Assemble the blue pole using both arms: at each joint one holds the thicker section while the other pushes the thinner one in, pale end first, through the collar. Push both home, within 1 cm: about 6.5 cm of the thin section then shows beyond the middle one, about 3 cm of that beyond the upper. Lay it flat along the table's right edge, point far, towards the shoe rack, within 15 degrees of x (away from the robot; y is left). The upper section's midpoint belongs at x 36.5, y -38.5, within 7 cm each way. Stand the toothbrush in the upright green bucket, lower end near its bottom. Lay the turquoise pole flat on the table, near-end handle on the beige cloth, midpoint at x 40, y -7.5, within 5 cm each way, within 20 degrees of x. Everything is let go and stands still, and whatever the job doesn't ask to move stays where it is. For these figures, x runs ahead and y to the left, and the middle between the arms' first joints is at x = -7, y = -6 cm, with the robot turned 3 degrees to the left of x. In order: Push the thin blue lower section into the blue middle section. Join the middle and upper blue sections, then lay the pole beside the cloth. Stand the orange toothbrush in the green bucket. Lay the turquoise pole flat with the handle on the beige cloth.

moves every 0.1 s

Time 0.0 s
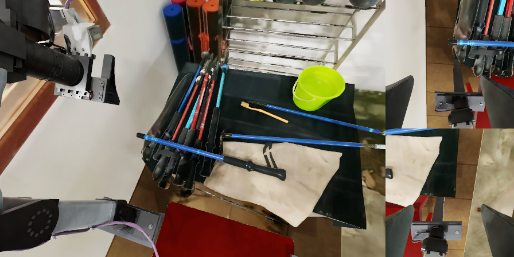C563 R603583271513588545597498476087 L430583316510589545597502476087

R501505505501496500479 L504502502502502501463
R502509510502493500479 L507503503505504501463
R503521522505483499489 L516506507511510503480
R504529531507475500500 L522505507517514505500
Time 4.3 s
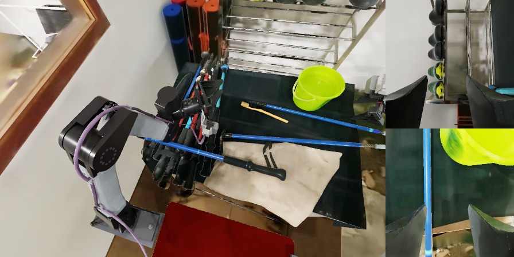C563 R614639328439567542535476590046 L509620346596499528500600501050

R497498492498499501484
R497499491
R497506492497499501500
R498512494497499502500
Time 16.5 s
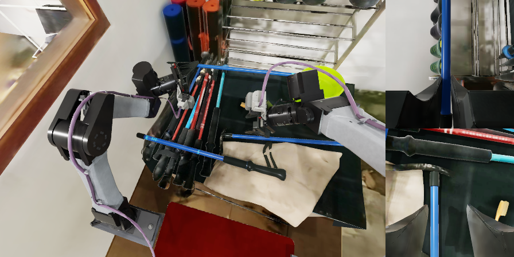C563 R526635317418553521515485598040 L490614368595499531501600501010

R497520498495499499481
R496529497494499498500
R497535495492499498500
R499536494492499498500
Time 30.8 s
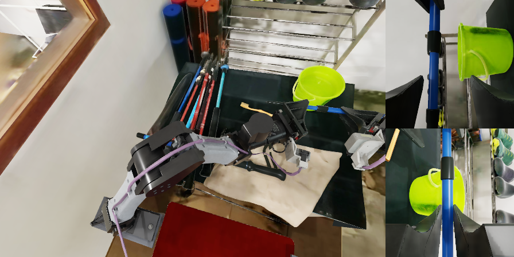C563 R589618315436523573512409540014 L568622321595501531498600502061

L454493515
L453482515
L461484510
L470485504501503498500
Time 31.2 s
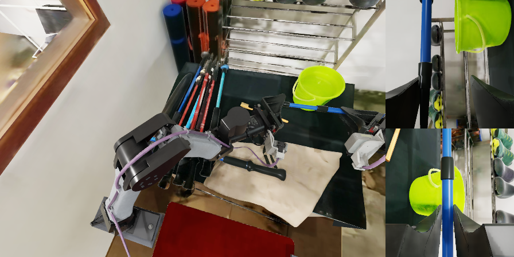C563 R589618315435523573512409540014 L554623329594502534497600501061

L483487497500503498500
L490487494500503498500
L493486494500503498500
L493486495501503498500
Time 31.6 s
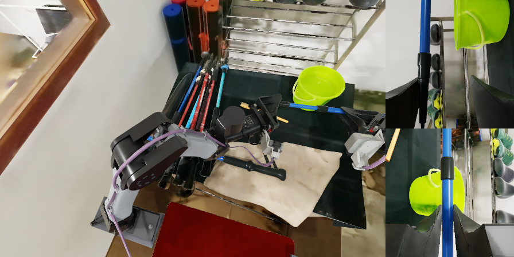C563 R589618315435523573512409540014 L552623329594502533497600501061

L493485495501502498500
L493486496
L495487498
L497493499
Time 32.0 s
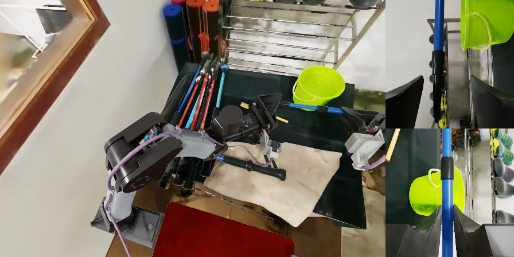C563 R589618315435523573512409540014 L551619328595500532499600503061

L498500500
L499503500
hold
hold
hold
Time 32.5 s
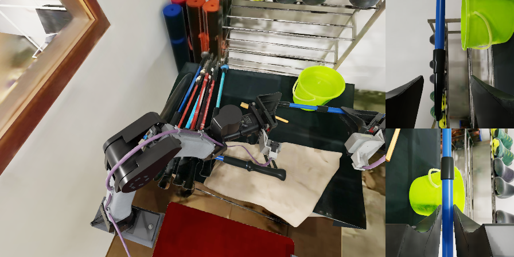C563 R589618315435523573512409540014 L550619328595500531499600503061

L500496500499500500460
L500491499499500500460
L500491499499500500460
L500494499500500500478
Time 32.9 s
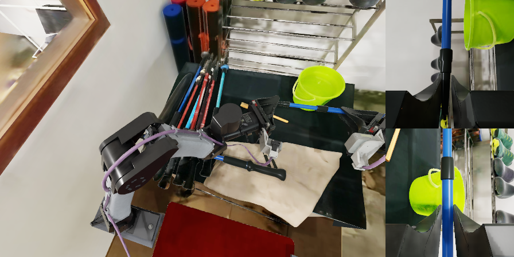C563 R589618315435523573512409540014 L550617328595500531499600502011

L500499500499500500490
L500500500499500500490
L506500498499500500490
L511500497
L522500494
L531499494
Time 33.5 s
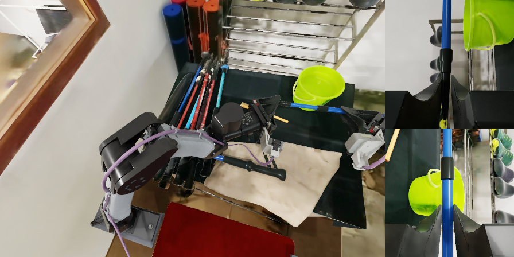C563 R589618315435523573512409540014 L552617327595501532499600501011

L539500491
L543502491
R501502500 L543503491
R501502500 L543503490
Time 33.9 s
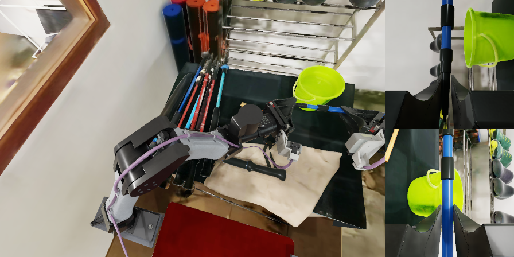C563 R588617315435523572512409539014 L563617325595501532498600501011

R501502500 L536502492
R501503500 L530503493
R501502500 L521503495
R501502500 L515503496
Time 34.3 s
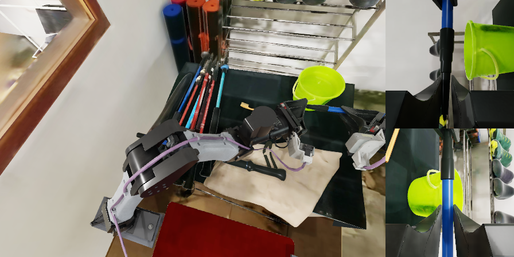C563 R588617315435523572512409539014 L569617323595501532498600501011

R501502500 L512502497
R501502500 L512502497
R501502500 L512502496
R501502500 L512502496
R501502500 L509502497
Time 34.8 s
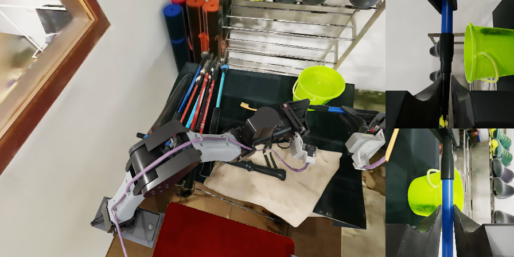C563 R589617315435523573512409539014 L570617323595501532499600501011

L506502498
L503501498
L502501499
L501501498
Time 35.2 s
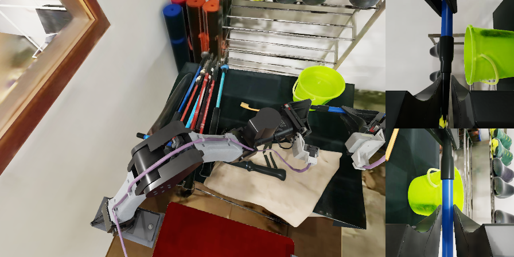C563 R589618315435523573512409539014 L571617323595500532499600502011

L501500498
hold
hold
L500500499501501500536
L499500500501501500536
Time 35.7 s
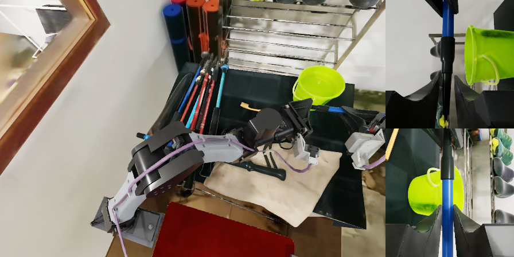C563 R589618315436523573512409540014 L572617323595500532499600502019

L499501500500500501526
L497503504
L496503505
L496503506
L500503504
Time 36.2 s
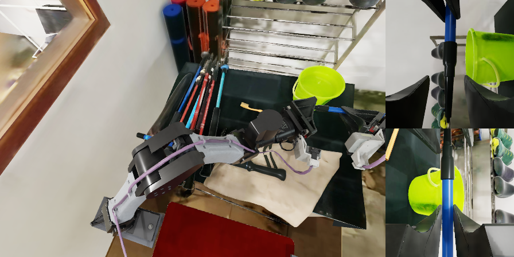C563 R589618316436523573512409540014 L572617321595500532499600502045

L506502501
L515500498
L521503497
L520508495
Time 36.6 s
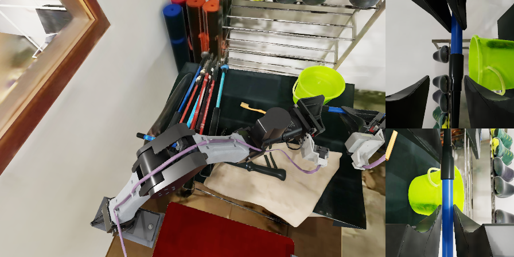C563 R589618316436523573512409540014 L577615320595499530500600503045

L516510496
L507509501
L502506504
L499506505
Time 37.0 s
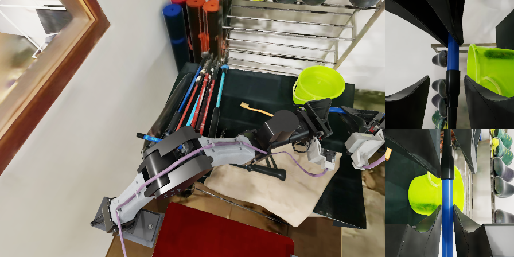C563 R589618316436523573512409540014 L581616319595499530500600502045

L499506504
L499507504
L499508504
L499507503
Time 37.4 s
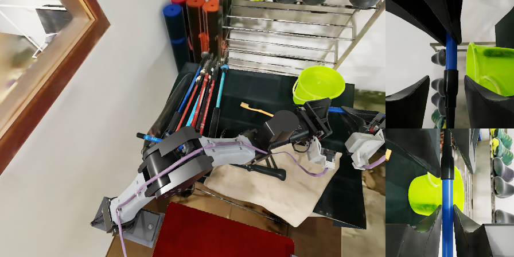C563 R589618315436523573512409540014 L581617319595500531499600502045

L499504502
L500501501500500500460
L500500500500500500460
L500500500500500500475
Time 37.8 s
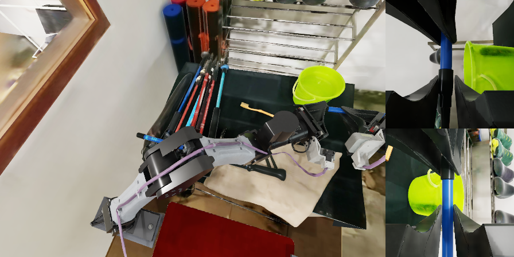C563 R589618315435523573512409540014 L580618320595501532498600502020

L500499500501500500481
L500499500501500500481
L500499500501500500481
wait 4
R500500500499499500540
R500500499499499500540
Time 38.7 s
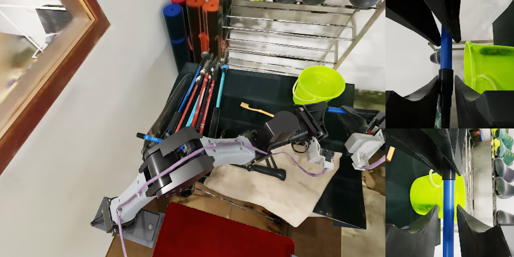C563 R589619315435524572512409541038 L580619320595502532497600503020

R500498501501500499531
R500495502 L499493500
R500496502 L499492500499500497490
R500498501 L499492500499500497490
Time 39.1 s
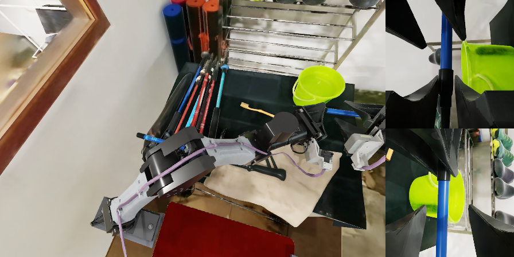C563 R589618315435524572511409540054 L580620320595502532496600504020

R500496497 L499492500498500497490
R500495494 L499493500
R500491484 L499493500
R500486476 L500493500
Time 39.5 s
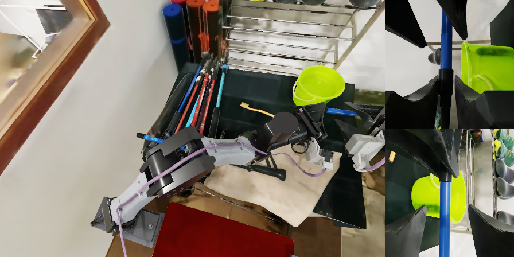C563 R588617313435524572512410541054 L580620320595502532497600502020

R495484467499501500500 L495491504
R489486463496502501500 L491488509
R474491466488506504486 L480480518
R465495472482510506486 L468471529
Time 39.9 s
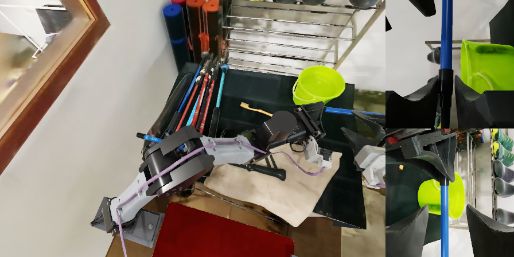C563 R583610303436527572514412546045 L578619322595502532497600501020

R452505479471515509492 L452460540
R446513483464520511500 L444452544
R442518490463521511526 L438453537501503499490
R444516497467522509526 L437459528501506499490
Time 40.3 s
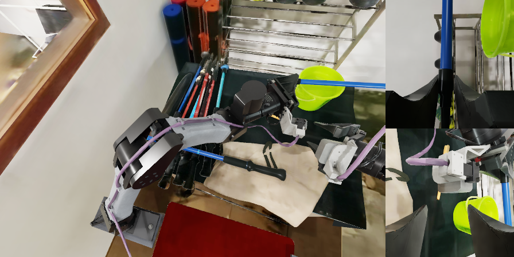C563 R561611297436542565523430568052 L562608338593500537499600501020

R442511507474519508514 L435468519500507500490
R438510512479515507500 L434474514500508501490
R434513515483512507500 L432477512499508502490
R431511516486509507500 L431476512499508501490
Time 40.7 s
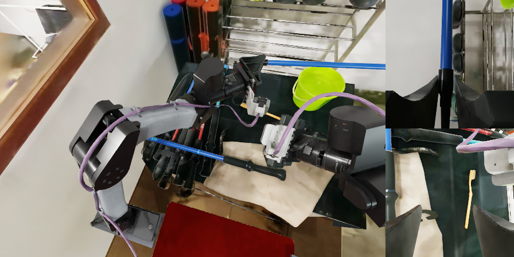C563 R536615298436552557531449580066 L539597349593499536500600502020

R429509517487507507500 L430476512500508501490
R427508517488506507500 L431477510500508501490
R424507517489505508500 L432480509499509501490
R423507516489504508500 L433481508498509501490
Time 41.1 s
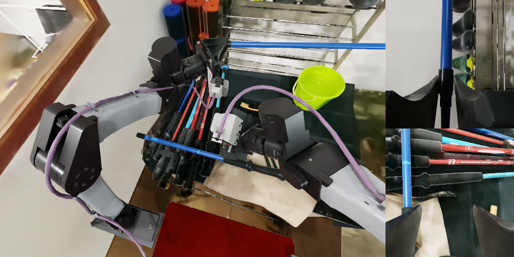C563 R505619303431554548533464587066 L510586360593497536502600503020

R422507516489503508500 L433482508498509501490
R421507516489502508500 L434481508498509501490
R419507515490502508500 L435476509499509500490
R419508514489501507500 L436469510501509500490
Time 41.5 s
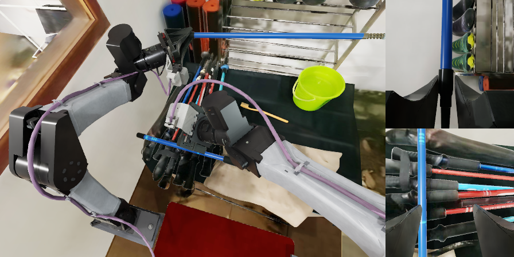C563 R477621308425552540532476592066 L485581368594498535502600500020

R419510513488501507500 L443467508501509500490
R419510513489501507500 L450474506500509500490
R427510511490501507500 L466487502499509500490
R435509508491500506500 L478500502496508500490
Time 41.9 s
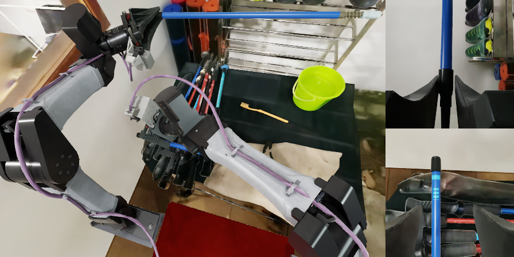C563 R450624312421551533531488594066 L468568371595495532503600505020

R453507506493500505500 L491512503494507501490
R466505504495500504500 L497515503494505501490
R482503501496501503500 L499513503496503500490
R490502500498501502500 L499512504496502500490
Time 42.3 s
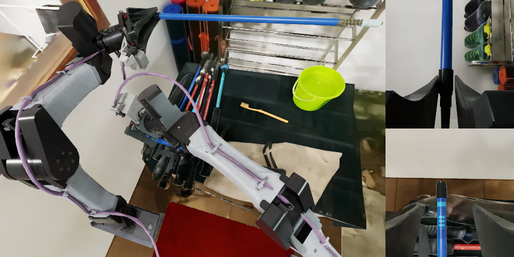C563 R440625314419549531532494595066 L467568371596496527503600505020

R495503498 L498513505495501500490
R496505498 L498514505495501500490
R496507497 L498512505496501500490
R496507497 L498507503
